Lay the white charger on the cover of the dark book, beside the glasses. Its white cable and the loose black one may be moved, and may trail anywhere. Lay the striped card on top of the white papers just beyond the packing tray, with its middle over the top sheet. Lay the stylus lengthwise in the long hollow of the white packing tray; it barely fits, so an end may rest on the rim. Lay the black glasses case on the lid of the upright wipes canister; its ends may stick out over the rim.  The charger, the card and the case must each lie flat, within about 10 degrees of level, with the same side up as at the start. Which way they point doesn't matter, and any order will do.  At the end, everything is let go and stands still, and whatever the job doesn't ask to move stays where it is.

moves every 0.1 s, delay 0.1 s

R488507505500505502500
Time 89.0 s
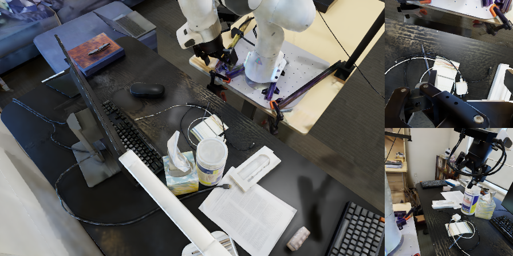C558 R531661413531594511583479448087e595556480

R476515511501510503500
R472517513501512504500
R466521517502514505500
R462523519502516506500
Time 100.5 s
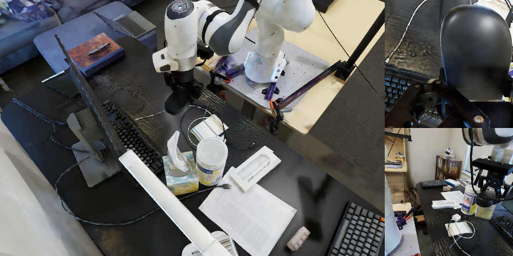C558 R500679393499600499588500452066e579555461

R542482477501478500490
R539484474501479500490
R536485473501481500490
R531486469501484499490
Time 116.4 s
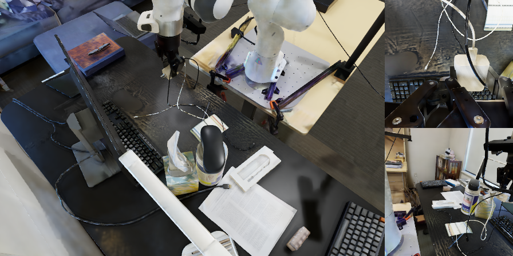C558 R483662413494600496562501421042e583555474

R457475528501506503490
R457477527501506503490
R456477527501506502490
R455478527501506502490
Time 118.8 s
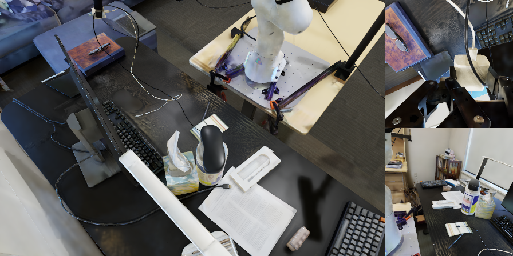C558 R417642464479597492526498403042e550564456

R465529509503510501490
R468533505503510501490
R473536500502510501490
R477538497502510502490
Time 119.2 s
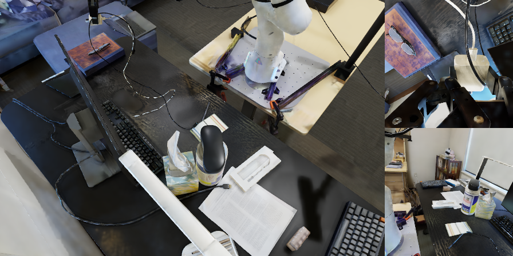C558 R411652468479598494519498402042e542569453

R480538495502510502490
R483540493501510502490
R487541492501510502490
R488541492500510502490
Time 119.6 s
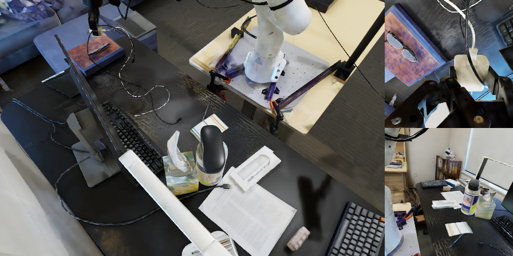C558 R407666468479598497512500401042e536575449

R489541493500510502490
R488541494500510502490
R487541494500510502490
R484541496500510502490
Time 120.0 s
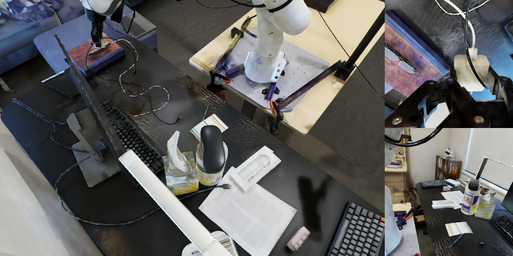C558 R406682469479598499503500400042e531581447

R481541497501511502490
R478540498501511502490
R471537501501509502490
R464535503500506502490
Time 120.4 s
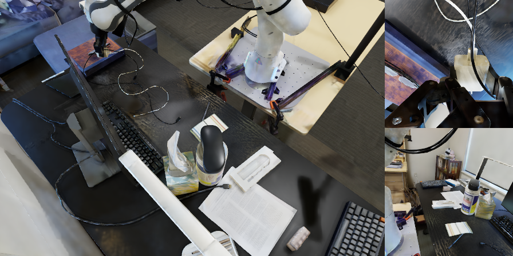C558 R405695470479598501495500400042e526587446

R460533505500505502490
R454527510500503502490
R449522513500503502490
R447517513
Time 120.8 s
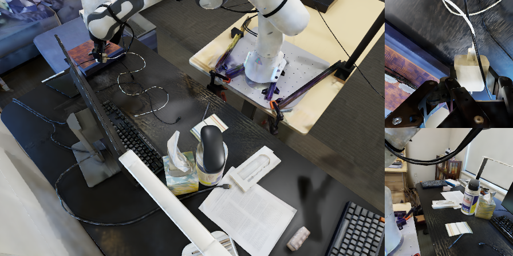C558 R398706475479598502492500400042e518596448

R458510505
R460507503
R462505500
R463503499
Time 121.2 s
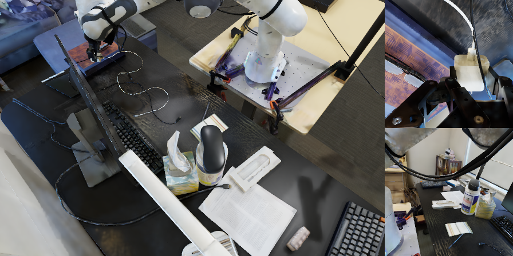C558 R389711481478598502491500400042e512607453

R466503499
R470503499
R473503497
R477501495
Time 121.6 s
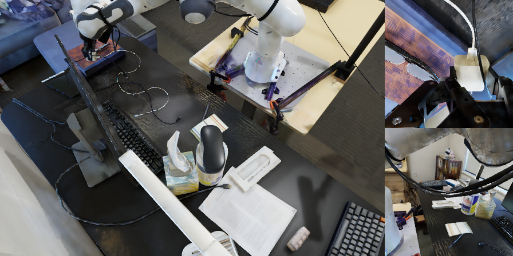C558 R382713485478598501491499400042e509615458

R479500493
R481499492
R481499492
R482499493
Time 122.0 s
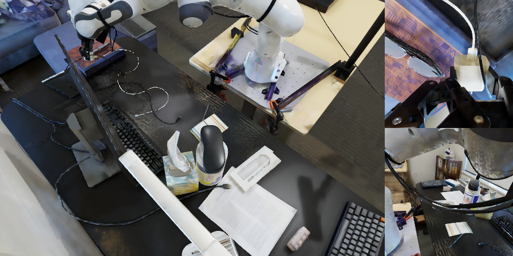C558 R379714487478598501491499400042e507621461

R485498492
R488498491
R491497489
R492496488
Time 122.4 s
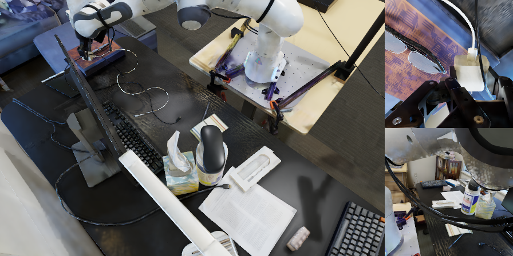C558 R377715488478597501491498400042e506625463

R493496488
R493495490
R494495493
R495495496
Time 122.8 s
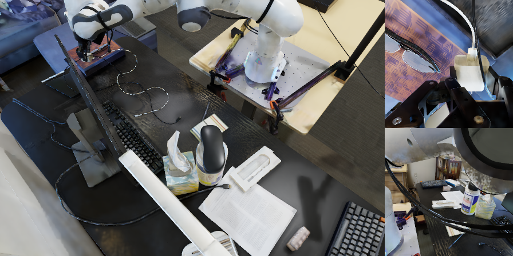C558 R376714485478598502490499400042e506627464

R498497499
hold
hold
hold
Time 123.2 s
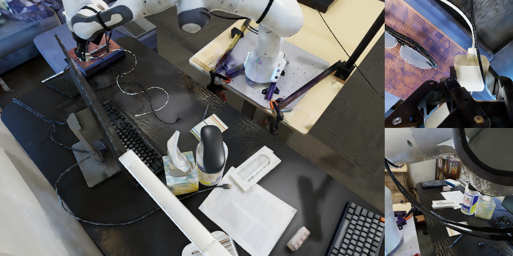C558 R375713485478597502490500401042e506628464

hold
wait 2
R500507500
R500512500
R499516500
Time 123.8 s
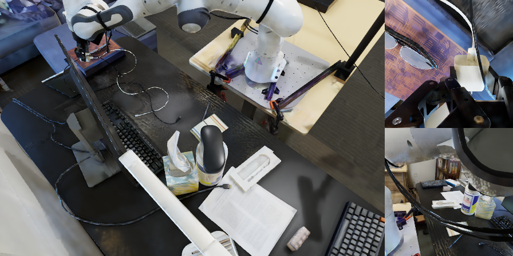C558 R375715484478598502490499401042e506629464

R498513501
R496511501
R495508501
R495508501
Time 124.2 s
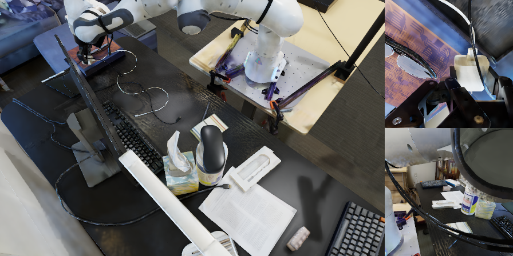C558 R376719484479598502490500400042e506631464

R495508501
R495508501
R495508501
R494506501
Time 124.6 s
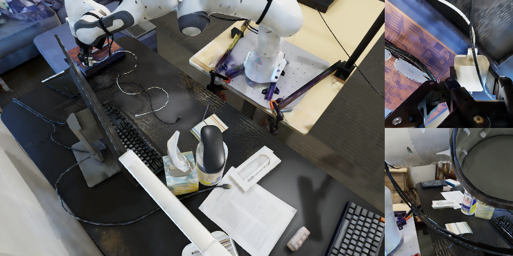C558 R376721484480598501490499400042e505633465

R494503501
R494501501501500503490
R494500501501500503490
R495500500
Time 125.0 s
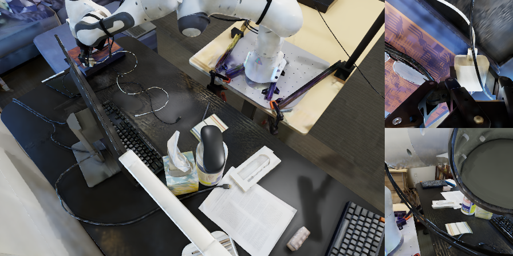C558 R376722485479598501491499400042e505634465

R496500500
R497501500501500502515
R499501500501500501515
R500501500500500500515
